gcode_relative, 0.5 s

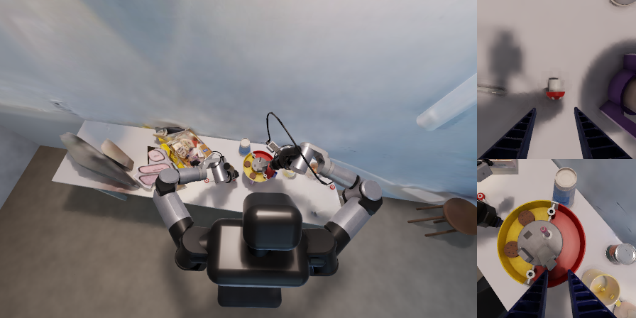R 429 -108 272, 36 35 -87, 71 -71 1, 27. L 398 114 61, 23 -18 -96, 26 -94 24, 51. Camera -1 53 1270, 40 2 -92, 2 -100 -1

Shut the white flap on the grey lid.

T1 G91 G1 X-0.1 Y28.2 Z-18.4 A0.3 B-0.1 C-0.1 S0.0
T2 G91 G1 X-0.4 Y-0.5 Z0.1 A0.0 B0.0 C-0.1 S52.1
